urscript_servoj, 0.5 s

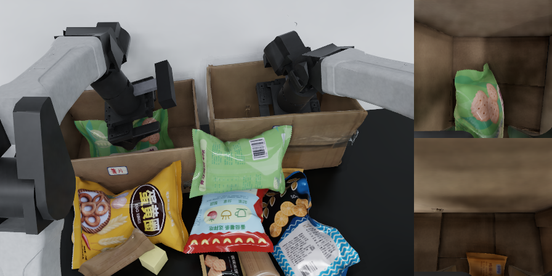R joints 25 133 113 -41 13 20, 490 -96 54, 52 1 -85, 4 -100 1, 74. L joints -7 125 113 -63 12 78, 477 250 101, 23 -23 -94, -97 -9 -22, 74. Camera -50 87 623, 69 -1 -73, -6 -100 -4
servoj([0.4372, 2.3130, 1.9707, -0.7198, 0.2193, 0.3424]) # right
rq_move(0) # right
servoj([-0.1216, 2.1731, 1.9695, -1.0957, 0.2060, 1.3603]) # left
rq_move(0) # left

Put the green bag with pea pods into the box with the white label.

servoj([0.4466, 2.2564, 2.0780, -0.8901, 0.2373, 0.3419]) # right
rq_move(1) # right
servoj([-0.1053, 2.1314, 2.0569, -1.2607, 0.2140, 1.3821]) # left
